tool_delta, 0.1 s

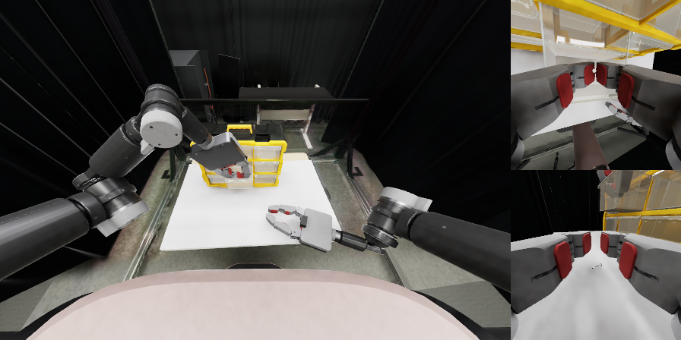R 60 613 280, -93 4 36, 36 1 93, 24. L -48 507 401, 34 91 23, 94 -35 1, 10. Base. Camera 669, 0 75 66, 100 0 0

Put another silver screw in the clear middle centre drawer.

R500500500500500500499 L501498500504501502501 B500500500
